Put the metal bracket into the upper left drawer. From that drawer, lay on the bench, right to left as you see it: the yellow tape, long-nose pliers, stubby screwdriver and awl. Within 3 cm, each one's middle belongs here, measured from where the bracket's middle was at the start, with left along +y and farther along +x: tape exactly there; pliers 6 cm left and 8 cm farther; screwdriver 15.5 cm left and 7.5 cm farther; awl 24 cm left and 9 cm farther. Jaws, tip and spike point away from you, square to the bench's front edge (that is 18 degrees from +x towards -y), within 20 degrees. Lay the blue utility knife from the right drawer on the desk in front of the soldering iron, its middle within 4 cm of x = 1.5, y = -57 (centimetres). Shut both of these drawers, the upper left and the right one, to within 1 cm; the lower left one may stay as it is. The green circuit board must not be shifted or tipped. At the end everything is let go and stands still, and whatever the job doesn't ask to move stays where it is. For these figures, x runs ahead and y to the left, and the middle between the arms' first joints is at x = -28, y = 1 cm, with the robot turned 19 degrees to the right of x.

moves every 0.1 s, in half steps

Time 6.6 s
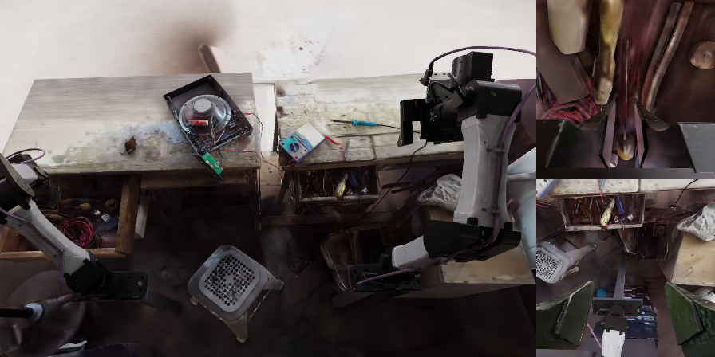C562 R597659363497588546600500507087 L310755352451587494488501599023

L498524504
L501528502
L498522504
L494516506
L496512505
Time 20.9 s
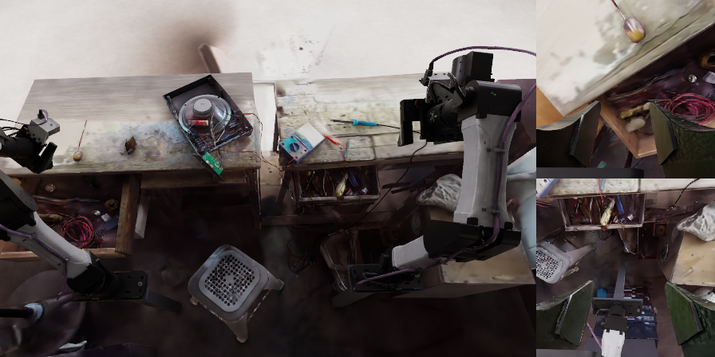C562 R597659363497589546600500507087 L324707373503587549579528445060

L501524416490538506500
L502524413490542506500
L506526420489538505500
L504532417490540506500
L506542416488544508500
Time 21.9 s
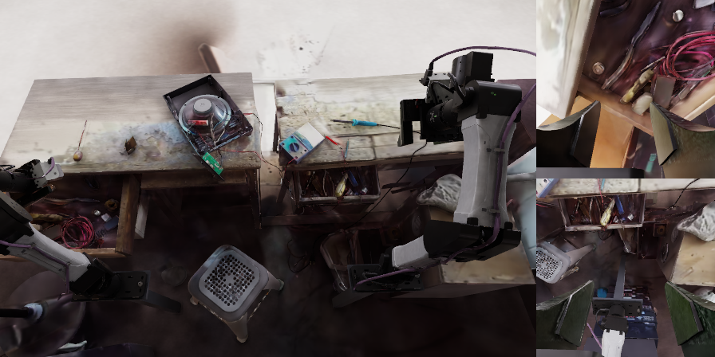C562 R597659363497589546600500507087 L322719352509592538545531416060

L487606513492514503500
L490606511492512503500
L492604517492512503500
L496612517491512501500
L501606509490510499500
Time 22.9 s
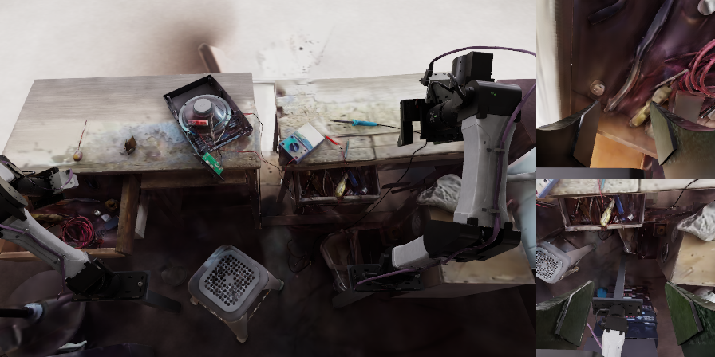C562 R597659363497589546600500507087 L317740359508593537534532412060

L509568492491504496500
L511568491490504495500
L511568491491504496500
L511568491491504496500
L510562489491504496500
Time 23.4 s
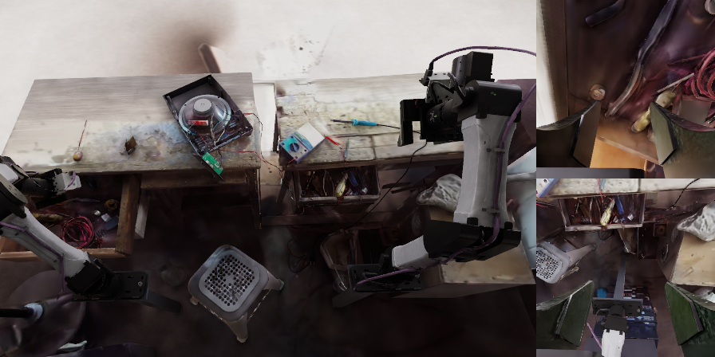C562 R597659363497589546600500507087 L317743360508593536533532411060

L513558487490502495500
L514554484490502495500
L514552484490502495500
L514552484490502495500
L514552484488502493500
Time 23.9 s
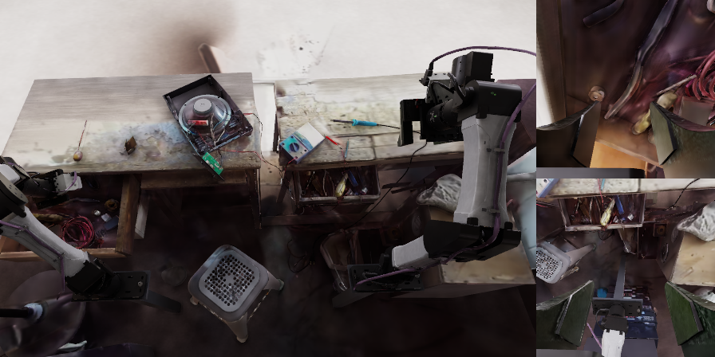C562 R597659363497589546600500507087 L317746360508593535532531411060

L514546484491502494500
L510528489495500496500
L506510494
L501504497
hold
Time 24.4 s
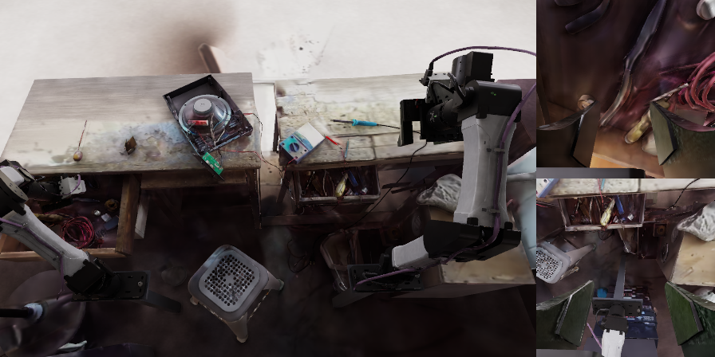C562 R597659363497589546600500507087 L318750359510594533532528410060

hold
L503502498
hold
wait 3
L499518506
L498534511501500502500
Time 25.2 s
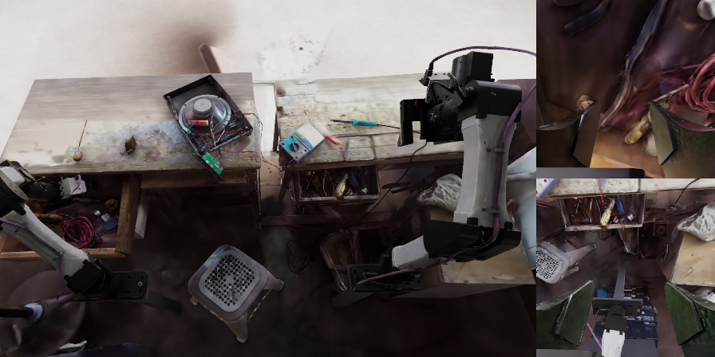C562 R597659363497589546600500507087 L318751359510594533532528410060

L498532511
L496516512
L492498510
L493494507
L493508512
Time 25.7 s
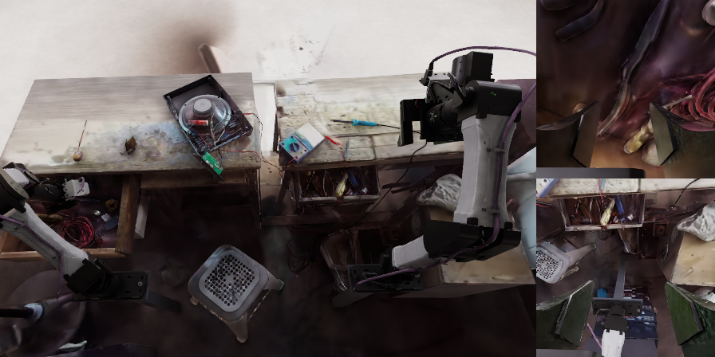C562 R597659363497589546600500507087 L318755360510594533531528409060

L492520514504500502500
L494524513
L492522514
L491516515
L490514518505500504500
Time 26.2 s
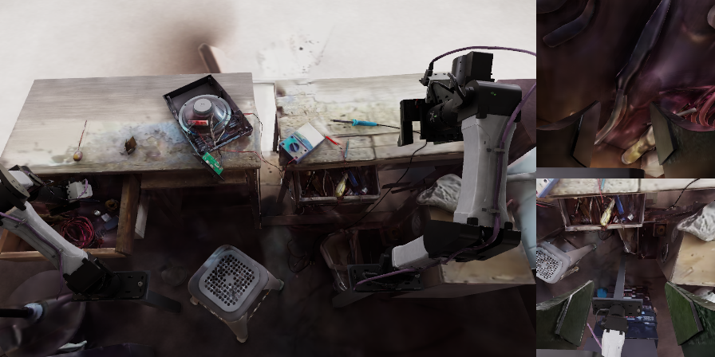C562 R597659363497589546600500507087 L318760360510594532531528409060

L492506517505498504500
L491504515505498504472
L491504515505498504472
L494504509504498502460
L496506505500498500468
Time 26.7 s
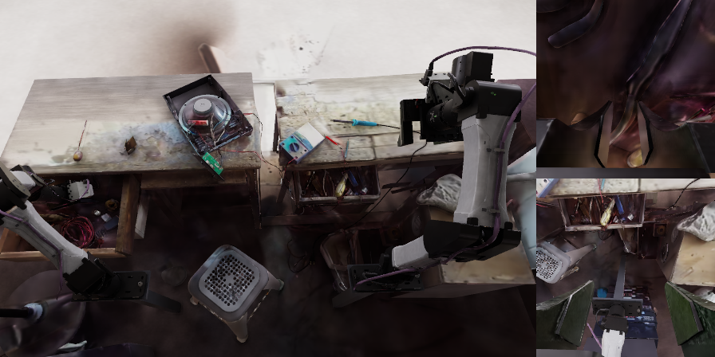C562 R597659363497589546600500507087 L317761363507593535529532410026

L499504503499498498472
L503506498498496497478
L503506498498496497479
L503506498498496497479
L504500495
L504494495
L504494495
L504496495
L504496495
L504496495
L504496495
L504496495
L504496495
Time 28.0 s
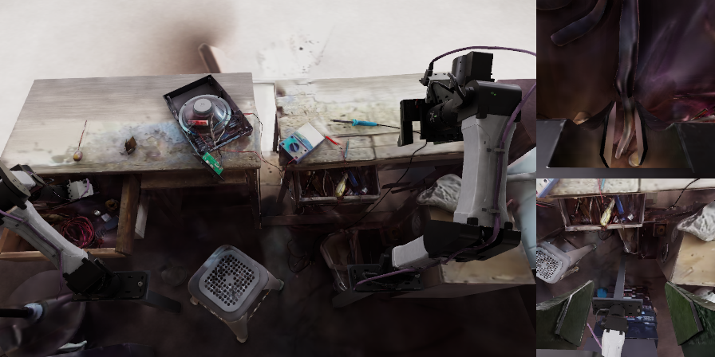C562 R597659363497589546600500507087 L316761363507593536530532410022

L504496495
L504496495
L504496495
L504496495
L504496495
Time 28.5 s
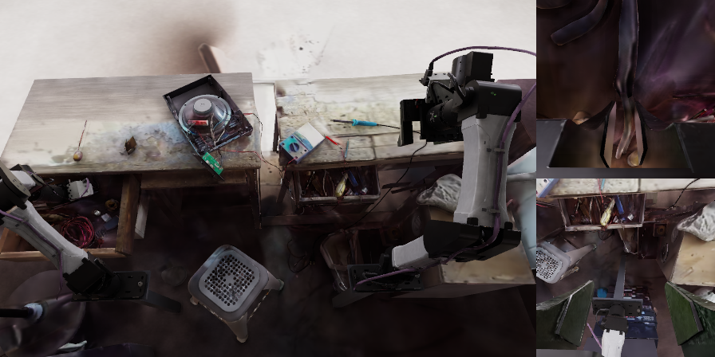C562 R597659363497589546600500507087 L316761363507593536531532410022

L504496495
L505496497
L503496498
L503496498
L502496499
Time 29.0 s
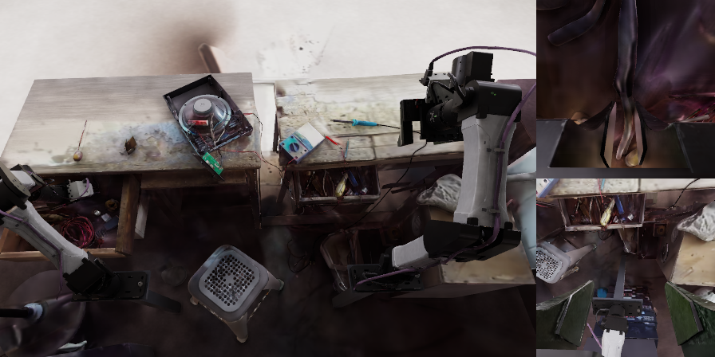C562 R597659363497589546600500507087 L317761362508594534532530410022

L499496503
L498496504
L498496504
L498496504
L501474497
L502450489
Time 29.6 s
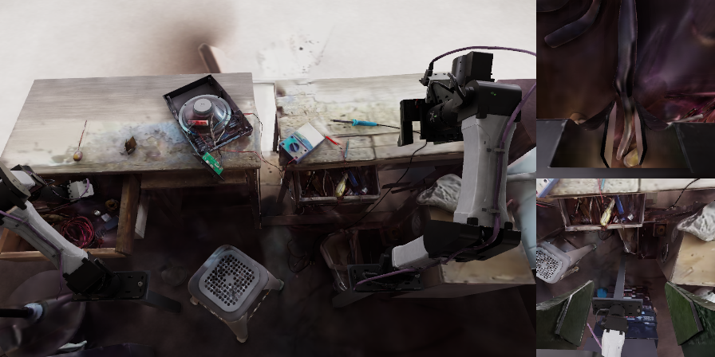C562 R597659363497589546600500507087 L319761360509594533533528410022

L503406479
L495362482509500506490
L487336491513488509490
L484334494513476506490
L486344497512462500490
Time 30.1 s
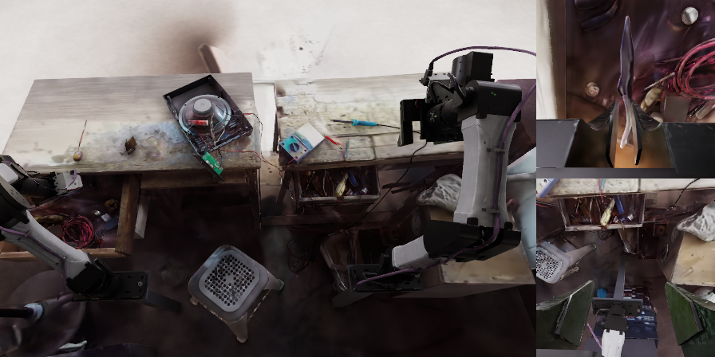C562 R597659363497589546600500507087 L322735357507593535537530412008

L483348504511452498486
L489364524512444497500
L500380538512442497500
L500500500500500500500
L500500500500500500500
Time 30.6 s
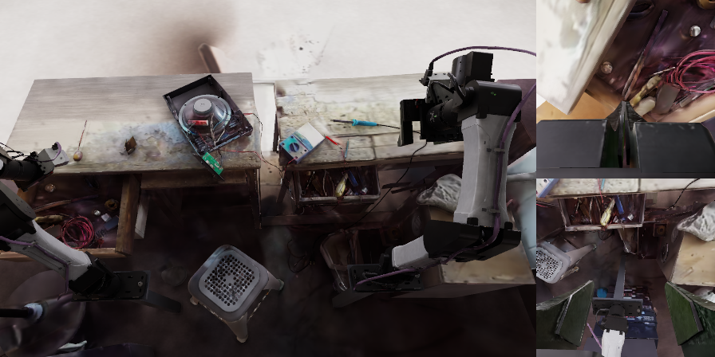C562 R597659363497589546600500507087 L323717358502592539556531423000

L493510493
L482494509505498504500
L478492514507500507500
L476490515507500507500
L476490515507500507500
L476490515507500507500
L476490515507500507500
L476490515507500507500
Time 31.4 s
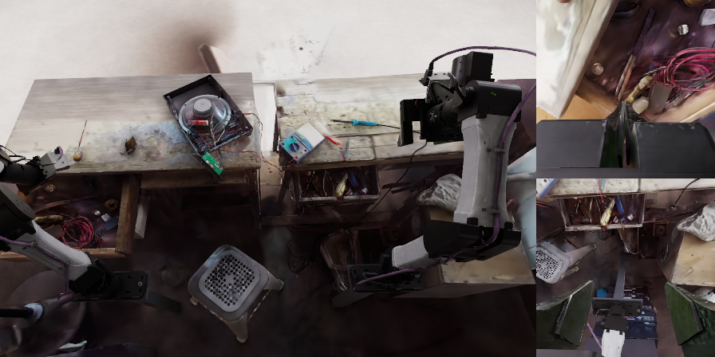C562 R597659363497589546600500507087 L324718357504593537556528422000

L481494515506500506500
L486496511505500504500
L492500510
L494504506
L498504504
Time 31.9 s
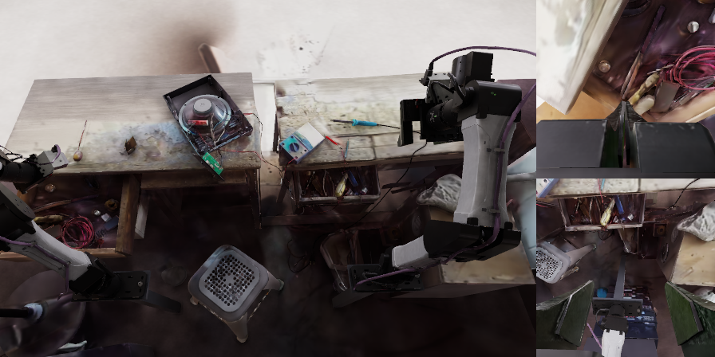C562 R597659363497589546600500507087 L322717358502592539556532423000

L499506503
L501504502
hold
hold
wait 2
L497502495497506499514
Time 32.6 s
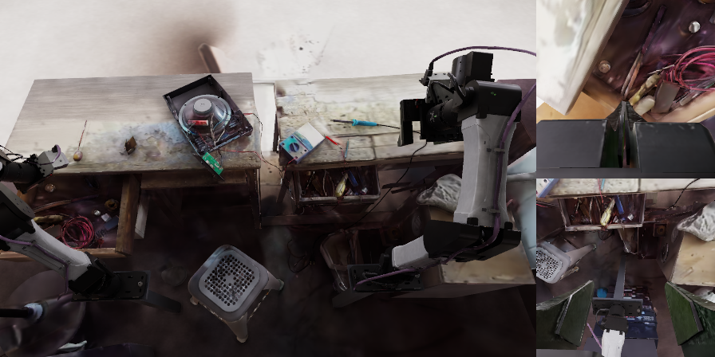C562 R597659363497589546600500507087 L322717358502592539556532423001

L494502490493512500510
L487506480486524500529
L490512469476534499519
L495534463472536497527
L501554461469534496515
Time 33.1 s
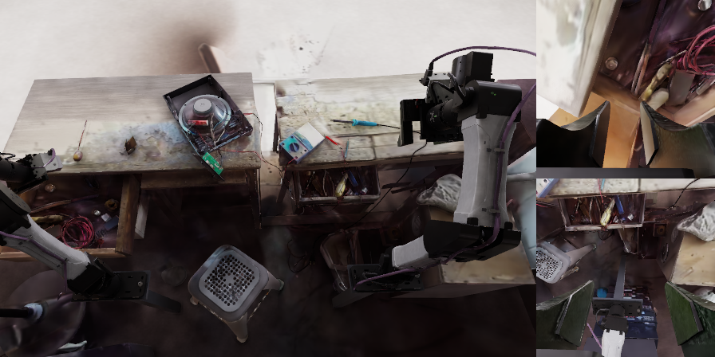C562 R597659363497589546600500507087 L316719359504594535542530414041

L507578467471526495509
L507588477476520496500
L505580482482514497500
L502582492487510501500
L501582494489508502500
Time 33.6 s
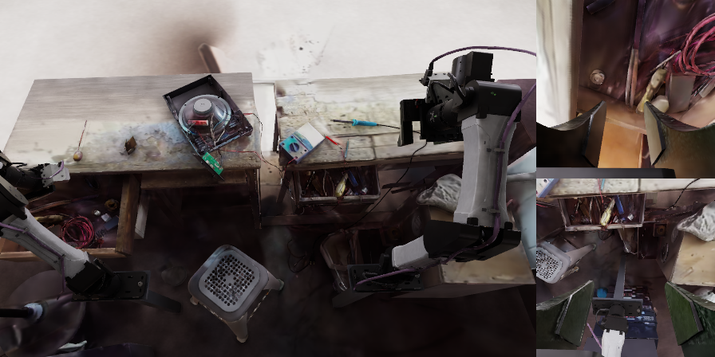C562 R597659363497589546600500507087 L315731358510596526534522408045

L506584494489506502500
L509570492488504500500
L509558492491504501500
L509550492491502501500
L512546490491502501500
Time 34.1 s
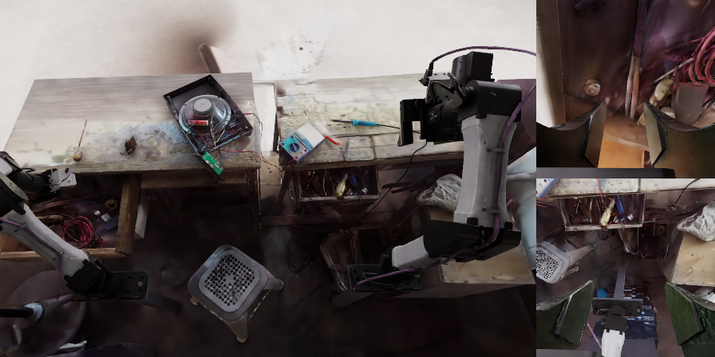C562 R597659363497589546600500507087 L313743360509596526533522408045

L516546488490502499500
L516542485487502499500
L519538485487504499500
L519536485489504498500
L519532488490504499500
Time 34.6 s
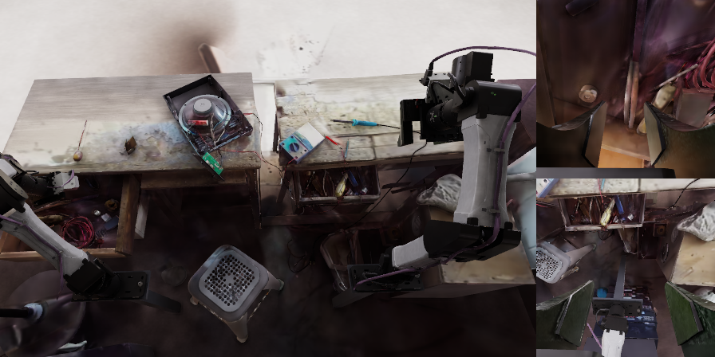C562 R597659363497589546600500507087 L313748360509596525532521408045

L519532488490504499500
L520528487490502499500
L522524486489502498500
L523520483489502498500
L524520482489502498500
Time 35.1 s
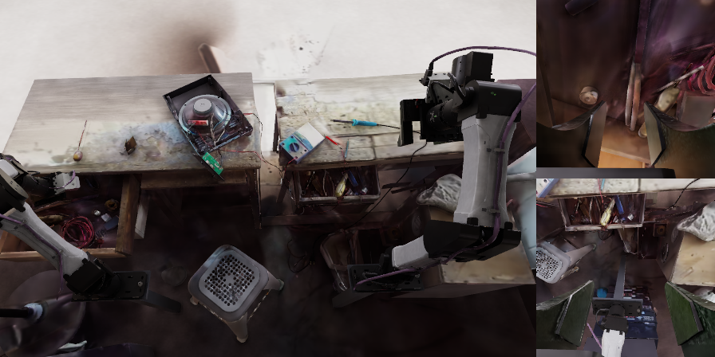C562 R597659363497589546600500507087 L312749360508596526532522408045

L524520482489502498500
L524520482489502498500
L521516484489502498500
L513510487492502498500
L508506490
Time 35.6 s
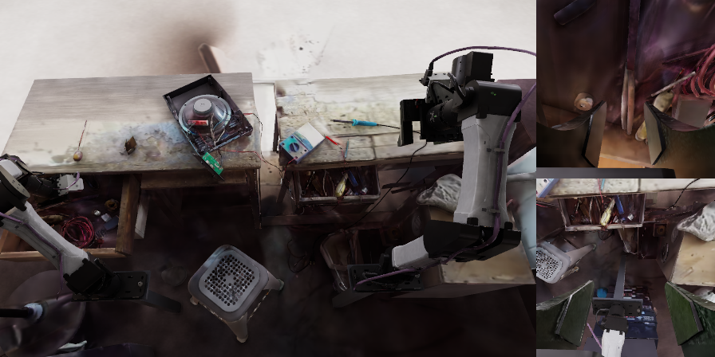C562 R597659363497589546600500507087 L314751359509597522531518407045

L506504491
L506502491
L506502494
L506502494
L505500497
L505500497
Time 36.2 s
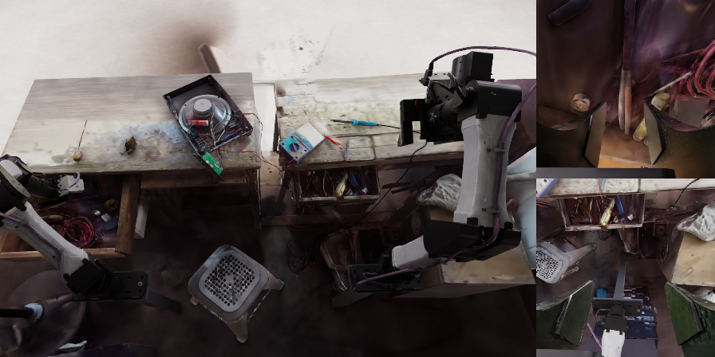C562 R597659363497589546600500507087 L315751358509597521531517406045

hold
hold
hold
hold
hold
L498516504
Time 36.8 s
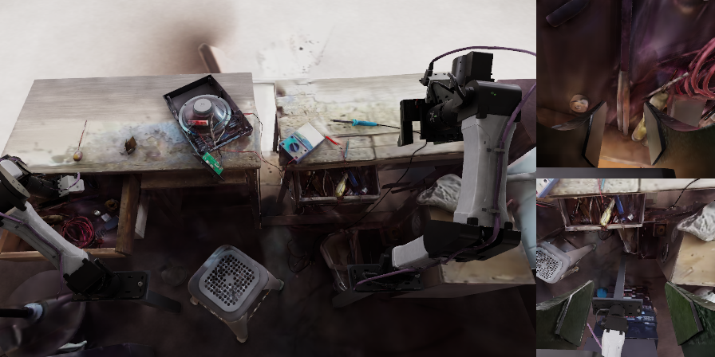C562 R597659363497589546600500507087 L315752358510597520531516406045

L496534505
L496530505
L492516510
L485498517507498507500
L483494518507498507500
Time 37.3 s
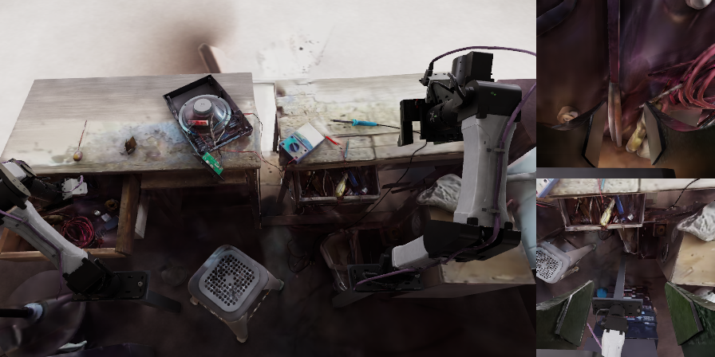C562 R597659363497589546600500507087 L317756357513598517531513406045

L484508520509498506500
L486520519507500507500
L491524515505500504500
L495528510
L495524510
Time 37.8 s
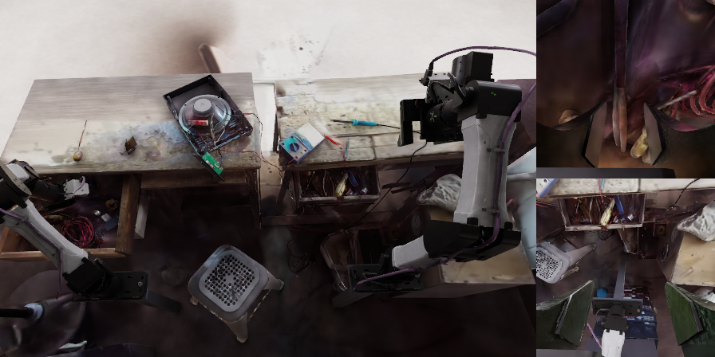C562 R597659363497589546600500507087 L315760358511598519531515406045

L493520512
L493516512505498504484
L492512514505498504484
L493508512505498504461
L497508507503498501470
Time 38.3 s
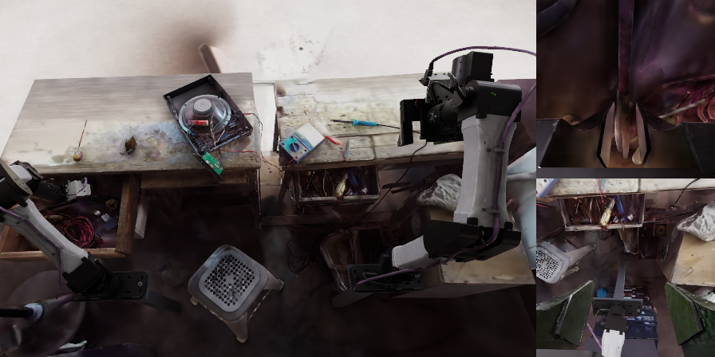C562 R597659363497589546600500507087 L315762359510597520530517406026

L498506504503498501475
L498506504503498501475
L498506504503498501475
L498502504
L498496501
L500496500
hold
L498496501
L498496501
L498496501
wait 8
L501476497
L503456493
L504412488
L505368482
L500328488504488500490
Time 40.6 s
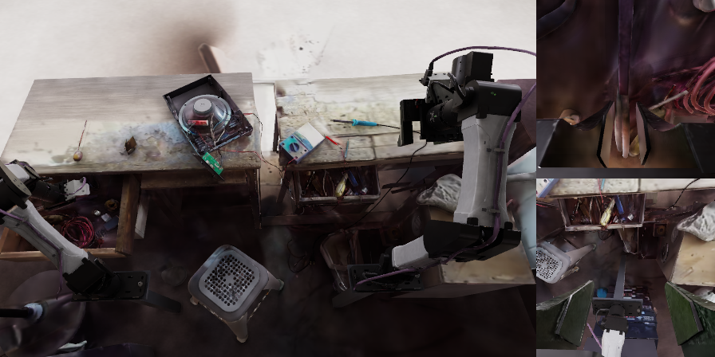C562 R597659363497589546600500507087 L317755357510597520531516406026

L495354496506490501490
L497358492505482497490
L499358491506470494490
L500334493509458492490
L494354499510464496490
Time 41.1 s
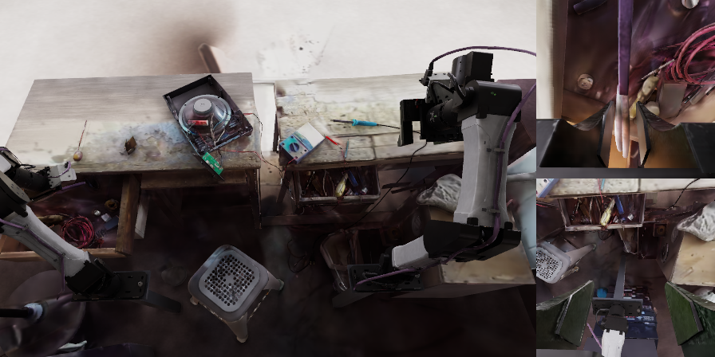C562 R597659363497589546600500507087 L316734357508597523543517411026

L500360512512460497490
L515376516512456492490
L534394538511450491490
L540400560515450493490
L539414561514460496490
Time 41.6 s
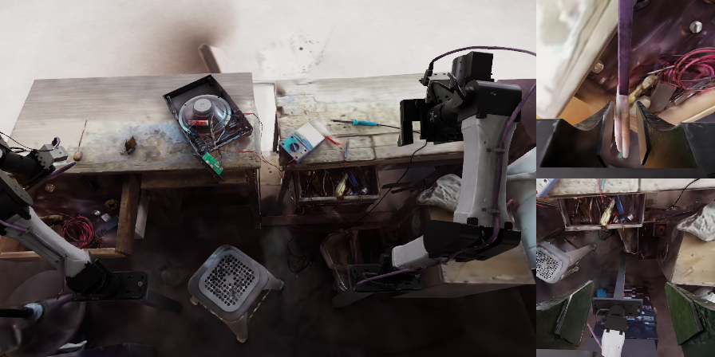C562 R597659363497589546600500507087 L319722363505596528565518426026

L538428563512462497490
L534436564513458499490
L530442566512460500490
L530452573513458501490
L528458582513456501490
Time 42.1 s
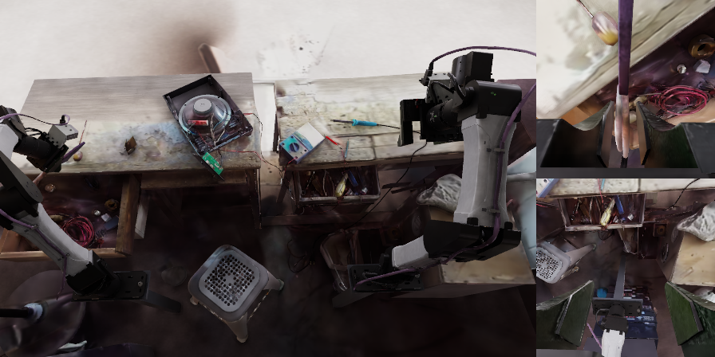C562 R597659363497589546600500507087 L329717374503595532578518440026

L521468577511458502490
L518474584511456502490
L519474585512456504490
L516470585513458506490
L520468587515456505490
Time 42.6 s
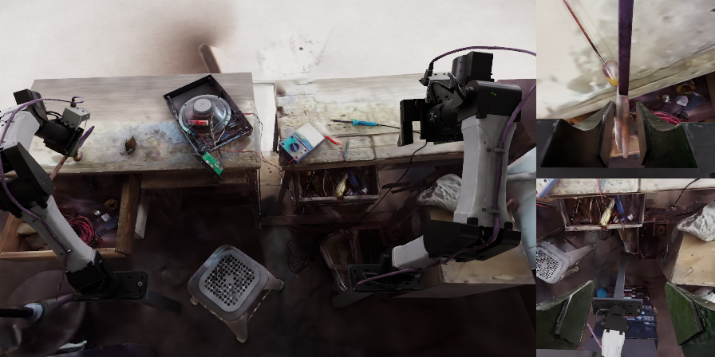C562 R597659363497589546600500507087 L338717389498594533590516460026

L519466590515454505490
L516468585515456505490
L520470584514456503490
L524472579511456502490
L523472573510458501490
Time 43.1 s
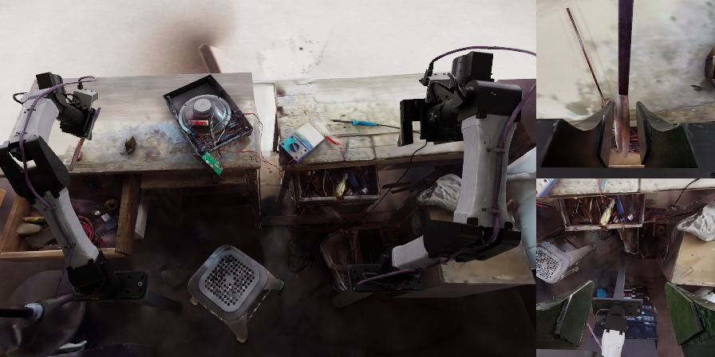C562 R597659363497589546600500507087 L345717406491592539597517483026

L527476568510456501490
L531480563510454501490
L524482553510460501490
L519486540511466502490
L512488530512470504490
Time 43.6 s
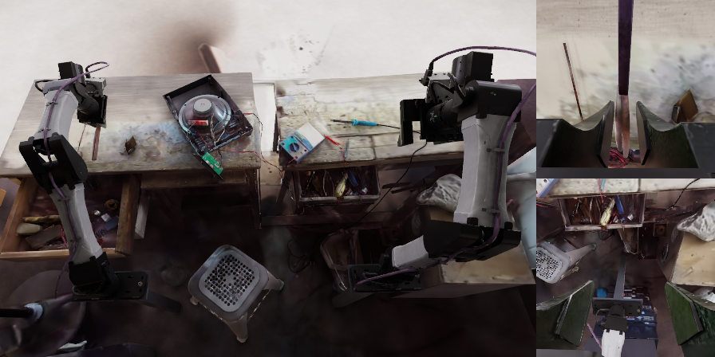C562 R597659363497589546600500507087 L353718418485590541599515503026

L498484520510476505490
L490480518512484507490
L487478518512490507490
L486478519510492508490
L487476518510494508490
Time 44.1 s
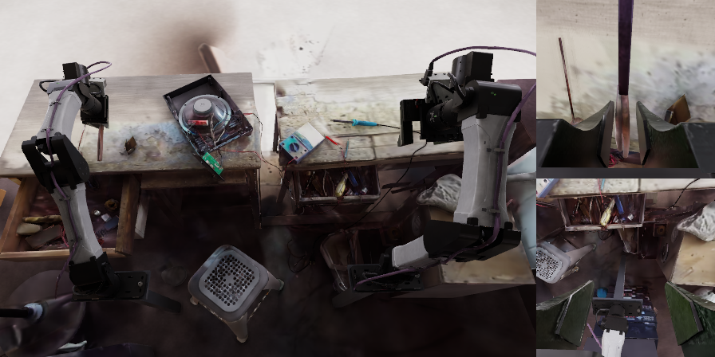C562 R597659363497589546600500507087 L354719418483590540598515510026

L487474518510496508490
L488500522507496507490
L489528524502498503490
L493550526498500501490
L497562521
